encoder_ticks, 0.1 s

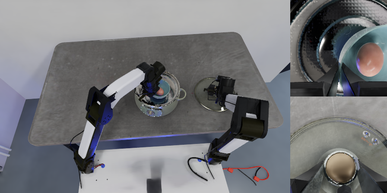R joints -15 88 36 8 1 2, 366 -410 49, 65 -22 -72, -31 -95 1, 44. L joints -46 125 114 -67 -1 -89, 331 -34 97, 11 -12 -99, 67 -72 17, 3. Camera -163 18 908, 52 -1 -86, -6 -100 -2
1872,3046,2461,2136,2061,2074,44,1523,3473,3345,1285,2036,1040,3

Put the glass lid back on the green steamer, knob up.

1872,3046,2461,2136,2061,2074,0,1525,3479,3343,1284,2036,1042,17
